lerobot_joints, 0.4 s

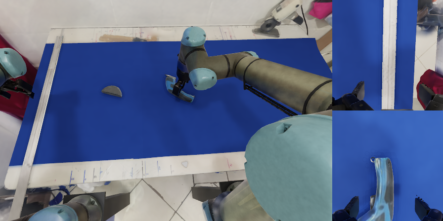R joints 98 -74 110 -127 -90 -46, 511 -115 79, 0 0 -100, -81 59 0, 88. L joints 104 -80 109 -119 -91 14, 469 573 134, 0 0 -100, 0 100 0, 88. Camera 92 22 760, 41 -7 -91, -8 -100 4
{"right_j1.pos": 97.9, "right_j2.pos": -73.9, "right_j3.pos": 110.1, "right_j4.pos": -127.2, "right_j5.pos": -90.3, "right_j6.pos": -45.6, "right_grip.pos": 100, "left_j1.pos": 103.8, "left_j2.pos": -80.4, "left_j3.pos": 108.6, "left_j4.pos": -119.0, "left_j5.pos": -90.8, "left_j6.pos": 14.5, "left_grip.pos": 100}

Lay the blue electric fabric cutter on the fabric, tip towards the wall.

{"right_j1.pos": 97.7, "right_j2.pos": -71.9, "right_j3.pos": 111.5, "right_j4.pos": -130.5, "right_j5.pos": -90.3, "right_j6.pos": -46.2, "right_grip.pos": 100, "left_j1.pos": 103.8, "left_j2.pos": -80.4, "left_j3.pos": 108.6, "left_j4.pos": -119.0, "left_j5.pos": -90.8, "left_j6.pos": 14.5, "left_grip.pos": 99}
